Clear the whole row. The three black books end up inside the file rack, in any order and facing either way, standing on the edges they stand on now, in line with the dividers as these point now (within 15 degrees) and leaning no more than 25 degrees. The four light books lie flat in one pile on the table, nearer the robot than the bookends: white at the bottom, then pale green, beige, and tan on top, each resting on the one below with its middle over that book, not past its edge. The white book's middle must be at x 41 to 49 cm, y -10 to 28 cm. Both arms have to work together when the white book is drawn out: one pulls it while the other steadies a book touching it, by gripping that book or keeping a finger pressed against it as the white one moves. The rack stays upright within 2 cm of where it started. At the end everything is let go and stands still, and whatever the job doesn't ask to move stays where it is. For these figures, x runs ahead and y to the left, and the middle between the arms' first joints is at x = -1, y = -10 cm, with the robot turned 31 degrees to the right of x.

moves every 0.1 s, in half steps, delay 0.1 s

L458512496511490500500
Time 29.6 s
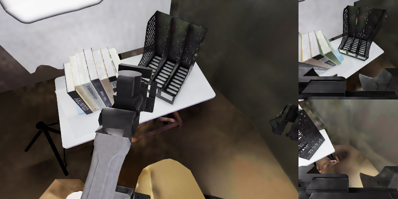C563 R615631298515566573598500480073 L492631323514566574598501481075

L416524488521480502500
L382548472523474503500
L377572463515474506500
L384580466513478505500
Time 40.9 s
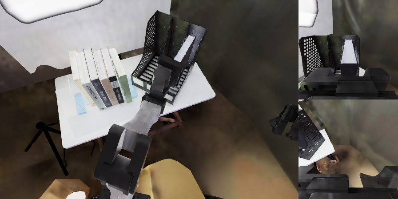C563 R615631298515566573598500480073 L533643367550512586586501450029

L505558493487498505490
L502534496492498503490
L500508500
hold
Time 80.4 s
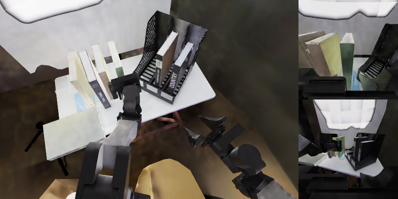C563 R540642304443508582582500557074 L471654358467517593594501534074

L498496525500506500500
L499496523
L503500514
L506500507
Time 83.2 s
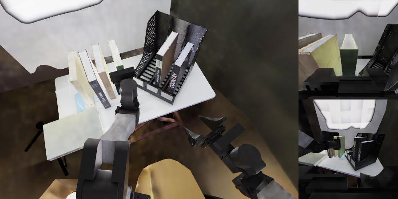C563 R540642304443508582582500557074 L470652361469519593595501532026

L496488500
L494492500
L494494500
L494496500
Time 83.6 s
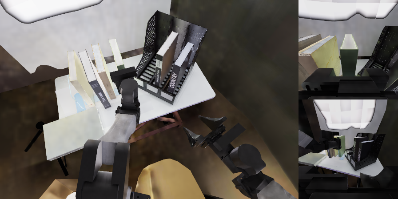C563 R540642304443508582582500557074 L471651361469518593595501531026

L496498500
hold
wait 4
L510492465
L522484433
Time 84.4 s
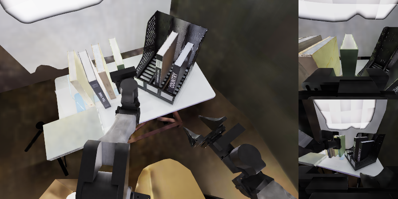C563 R540642304443508582582500557074 L471650361469517594595500531026

L528482403
L532492392
L527504390492496499490
L522510390492494499490
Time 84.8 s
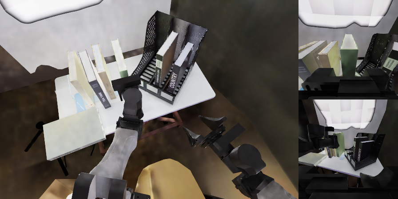C563 R540642304443508582582500557074 L477642345472515595596500528026

L520506391494492498490
L521506394494490498490
L519506393494490500490
L516508394494488500490
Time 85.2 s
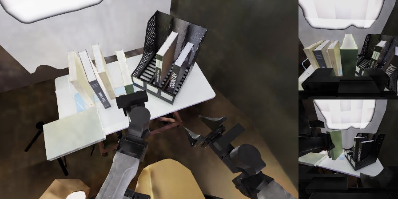C563 R540642304443508582582500557074 L484637328474515595597500526026

L510506394494488498490
L507506395495486496490
L463504406497480481490
L423502420501476468490
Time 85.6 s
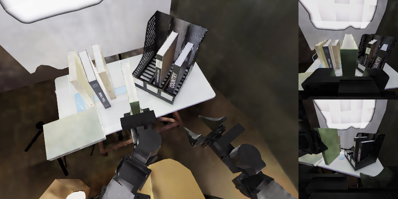C563 R540642304443508582582500557074 L488634310476518596597499524026

L391498439506474455490
L389496453507480447490
L404506464504492445490
L425504473504504443490
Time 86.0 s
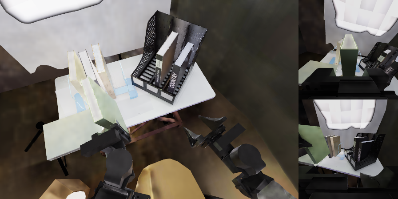C563 R540642304443508582582500557074 L461631298456518588584475547026

L445496481506518440490
L456484486511526437490
L466486494515532435490
L466494499516532431490
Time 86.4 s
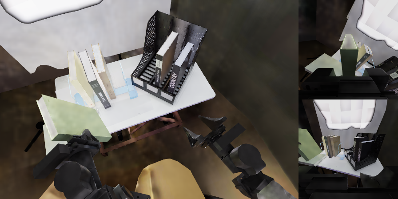C563 R540642304443508582582500557074 L441630290451527583568453556026

L475506509521528431490
L475510513522520431490
L475520518522512433490
L469522517520502437490
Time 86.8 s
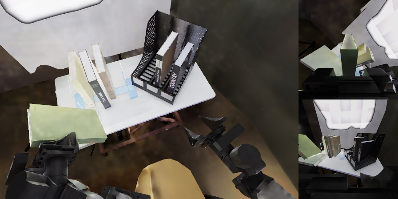C563 R540642304443508582582500557074 L432635290466536587550428549026

L466530518518496436490
L463536517515492433490
L461544516513490427490
L459546515513488427490
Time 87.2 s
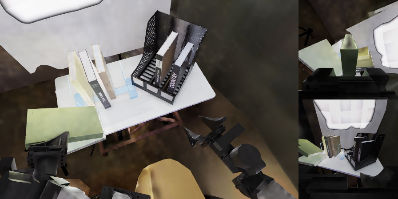C563 R540642304443508582582500557074 L426642292473539588525414545026

L457546514514486430490
L455546514514486430490
L468554515513490445490
L481562514510494461490
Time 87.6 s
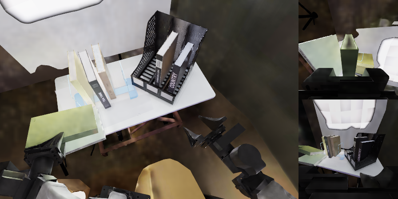C563 R540642304443508582582500557074 L418650294478542588497409542026

L498554510508498471490
L518560503504500469490
L526552500502502470490
L526540500500502474490
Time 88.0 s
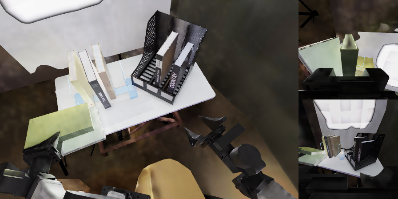C563 R540642304443508582582500557074 L414654295477540589494408539026

L522532500501502477490
L522530500501502477490
L522530499501502477490
L522530499500502478490
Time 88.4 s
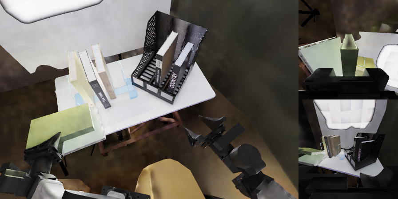C563 R540642304443508582582500557074 L415655295477540589492408539026

L520528500501502481490
L513518499501502487490
L506506500500502494490
L504500502
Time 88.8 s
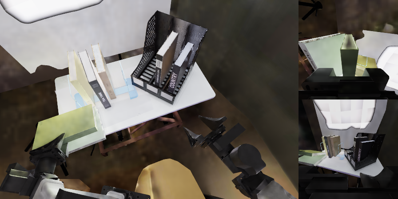C563 R540642304443508582582500557074 L417658295481541589486409539026

hold
hold
hold
L498506499500500500540
L498512499500500500540
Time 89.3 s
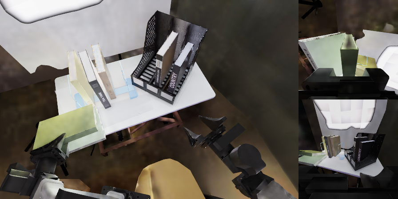C563 R540642304443508582582500557074 L417658295482541589485409539027

L498518499500500500540
L498524499498498499524
L501528498
L501530498
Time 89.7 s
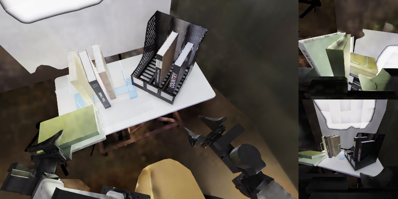C563 R540642304443508582582500557074 L417660296483540590486409538075

L499530497
L499530497
L508524471
L518518447
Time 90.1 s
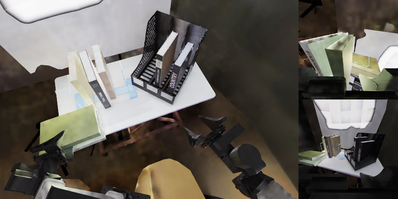C563 R540642304443508582582500557074 L418663295483540590484409538075

L525516426
L527510420498502514500
L522466438496510540500
L518432453490516559500
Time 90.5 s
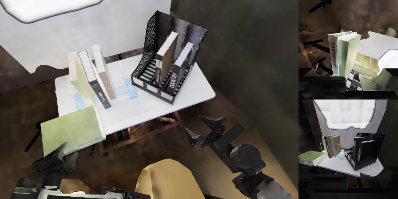C563 R540642304443508582582500557074 L424665283484542589474411537075

L512414481488520580500
L498414499485520591500
L506436516483516586500
L518456525480514578500
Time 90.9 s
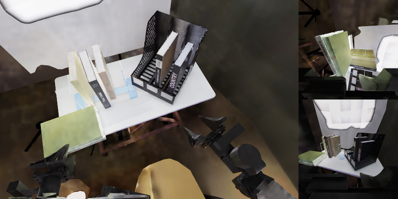C563 R540642304443508582582500557074 L428651282478537590513409540075

L521472526479510571500
L527490524477504564500
L526500531478502562500
L525502534480500563500
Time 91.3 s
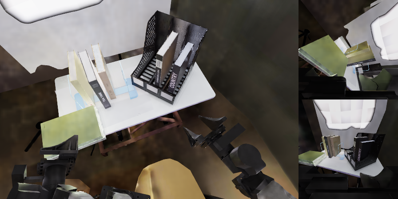C563 R540642304443508582582500557074 L435644289475532591551424541075

L524510547480496563500
L522516555480492563500
L520524565482488564500
L513528568482482564500
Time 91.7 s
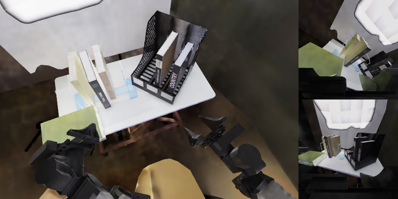C563 R540642304443508582582500557074 L447642302477527594578448534075

L506532572482478564500
L502534572483474567500
L494540571481472566500
L491546568479472565500
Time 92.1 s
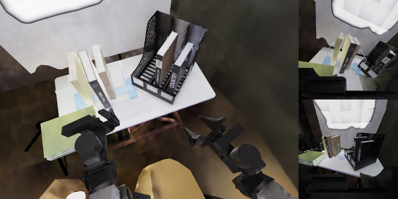C563 R540642304443508582582500557074 L457643317477520595592471528075

L468540550483472551500
L450528536485474535500
L450508516493478523500
L464488509500484515500
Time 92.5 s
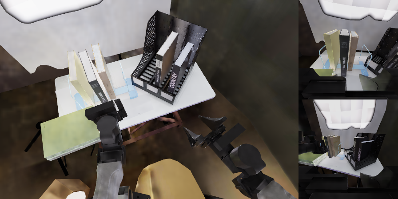C563 R540642304443508582582500557074 L457654327467525591594495535075

L474470506506488511500
L477472503504488510500
L477474503503488508500
L479474504503488508500
